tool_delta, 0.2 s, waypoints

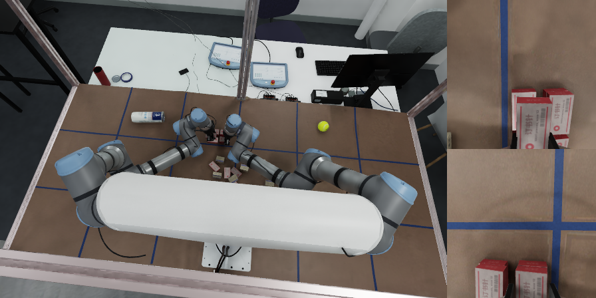R 35 1538 796, -13 98 12, -9 11 -99, 47. L -43 1501 806, 26 96 12, 7 -14 99, 38. Camera 1573, 1 90 43, 100 -1 0

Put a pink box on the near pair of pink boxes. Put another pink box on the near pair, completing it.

R499500489500500500506 L494493528500499500462
